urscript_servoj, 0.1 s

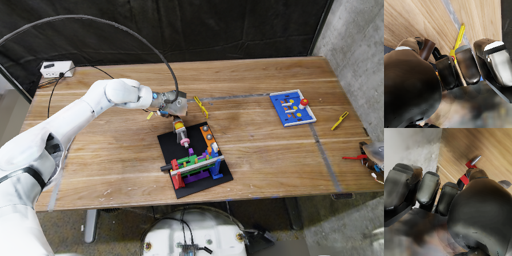R joints -103 -54 32 -91 -57 4 -8, 396 -659 38, 26 -30 -92, -92 20 -33, 10, tips -14 -155 235, -14 -173 236, 3 -143 142, 23 -147 143, 40 -148 124. L joints -10 35 79 -72 82 -40 16, 636 48 79, 49 12 -86, 24 -97 0, 18, tips -41 153 230, -41 180 230, -19 151 138, 1 153 133, 18 163 120. Camera 34 36 875, 55 -5 -83, -10 -100 0
servoj([-1.8053, -0.9454, 0.5562, -1.5895, -1.0019, 0.0781, -0.1338]) # right
rq_move(228) # right
set_thumb([-0.014, -0.155, 0.235]) # right
set_index([-0.014, -0.173, 0.236]) # right
set_middle([0.003, -0.143, 0.142]) # right
set_ring([0.023, -0.147, 0.143]) # right
set_little([0.040, -0.148, 0.124]) # right
servoj([-0.1756, 0.6110, 1.3869, -1.2582, 1.4323, -0.6974, 0.2744]) # left
rq_move(208) # left
set_thumb([-0.041, 0.153, 0.230]) # left
set_index([-0.041, 0.180, 0.230]) # left
set_middle([-0.019, 0.151, 0.138]) # left
set_ring([0.001, 0.153, 0.133]) # left
set_little([0.018, 0.163, 0.120]) # left

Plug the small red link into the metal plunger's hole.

rq_move(255) # right
servoj([-0.1688, 0.6230, 1.3835, -1.2832, 1.4231, -0.6971, 0.2546]) # left
rq_move(255) # left
set_thumb([-0.041, 0.152, 0.230]) # left
